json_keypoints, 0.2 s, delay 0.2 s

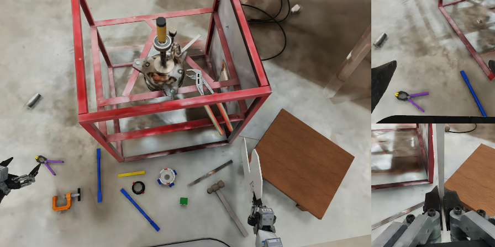R 191 -330 349, 85 -14 -51, -9 -99 12, 4. L 420 469 367, 76 -28 -58, -34 -94 0, 101. Camera 170 -26 1297, 32 -9 -94, -14 -99 5
{"right": {"points": [89.7, -313.3, 410.2, 192.5, -318.2, 347.5, 190.3, -342.0, 350.3]}, "left": {"points": [328.7, 502.1, 437.1, 399.5, 411.8, 367.1, 441.2, 525.8, 367.3]}}

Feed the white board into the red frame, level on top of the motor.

{"right": {"points": [117.6, -290.8, 406.2, 214.8, -261.8, 341.3, 214.5, -281.0, 335.4]}}
